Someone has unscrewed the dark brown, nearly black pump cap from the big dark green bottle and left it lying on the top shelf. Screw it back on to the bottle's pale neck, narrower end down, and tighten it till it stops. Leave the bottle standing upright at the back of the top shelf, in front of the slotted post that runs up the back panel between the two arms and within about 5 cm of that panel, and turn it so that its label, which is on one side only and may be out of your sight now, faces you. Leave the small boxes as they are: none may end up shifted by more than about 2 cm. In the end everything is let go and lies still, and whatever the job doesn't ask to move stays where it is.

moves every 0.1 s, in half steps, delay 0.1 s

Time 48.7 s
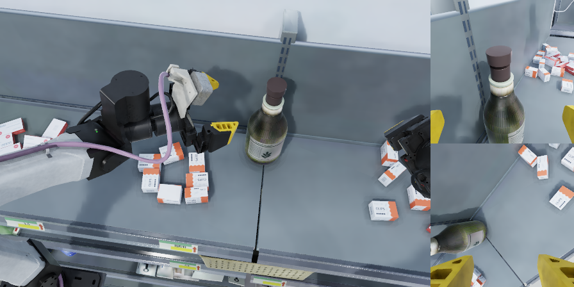C560 R577625319507584554554543428051 L508633350592514536536503407093

hold
hold
hold
hold
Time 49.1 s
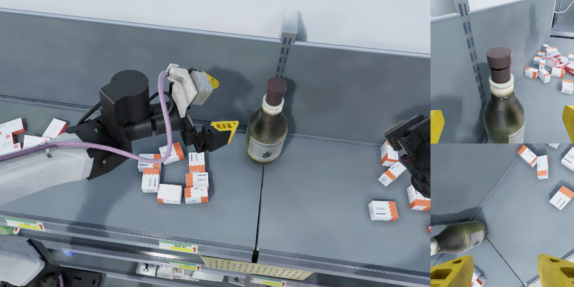C560 R577625319507584554554543428051 L508632350592513536536504407093

done
